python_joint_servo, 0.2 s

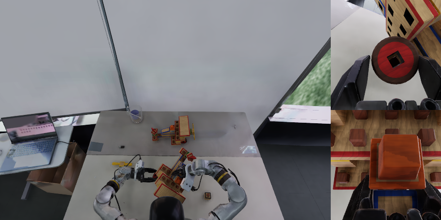R joints -99 -77 90 -3 19 -46 46, 257 -51 190, 7 66 -75, 27 71 65, 31. L joints -70 64 -91 17 -94 -10 -70, 278 57 145, -6 -99 -12, -93 1 37, 52. Camera -67 -1 1086, 65 -1 -76, -3 -100 -2
right.servo_j([-1.732, -1.344, 1.569, -0.051, 0.334, -0.810, 0.802])
right.gripper.move(0.031)
left.servo_j([-1.223, 1.120, -1.587, 0.298, -1.645, -0.183, -1.215])
left.gripper.move(0.052)

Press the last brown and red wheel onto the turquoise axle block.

right.gripper.move(0.000)
left.servo_j([-1.216, 1.121, -1.590, 0.287, -1.646, -0.182, -1.207])
left.gripper.move(0.011)
